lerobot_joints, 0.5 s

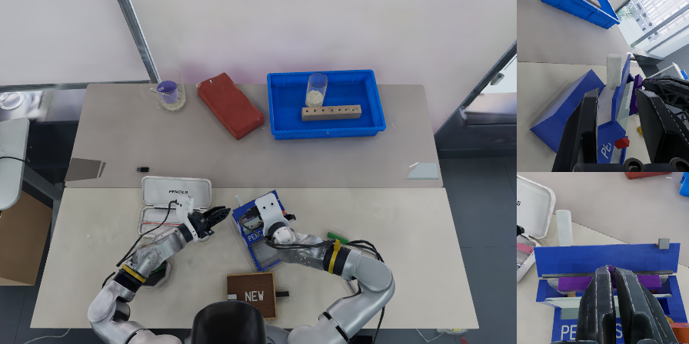R joints -87 -73 84 -28 112 14 -39, 340 -70 146, 74 32 -58, 39 -92 -1, 3. L joints -45 56 -42 -3 -111 22 -6, 348 25 147, 54 -82 -21, -46 -49 74, 26. Camera 36 -45 1039, 42 -3 -91, -7 -100 0
{"right_j1.pos": -86.8, "right_j2.pos": -72.6, "right_j3.pos": 84.5, "right_j4.pos": -28.2, "right_j5.pos": 112.1, "right_j6.pos": 14.2, "right_j7.pos": -38.8, "right_grip.pos": 4, "left_j1.pos": -45.0, "left_j2.pos": 56.3, "left_j3.pos": -42.4, "left_j4.pos": -3.3, "left_j5.pos": -111.3, "left_j6.pos": 22.0, "left_j7.pos": -5.8, "left_grip.pos": 32}

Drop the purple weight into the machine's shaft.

{"right_j1.pos": -83.5, "right_j2.pos": -71.4, "right_j3.pos": 85.5, "right_j4.pos": -28.1, "right_j5.pos": 108.3, "right_j6.pos": 11.5, "right_j7.pos": -38.7, "right_grip.pos": 0, "left_j1.pos": -45.0, "left_j2.pos": 56.3, "left_j3.pos": -42.4, "left_j4.pos": -3.3, "left_j5.pos": -111.3, "left_j6.pos": 22.0, "left_j7.pos": -5.8, "left_grip.pos": 32}
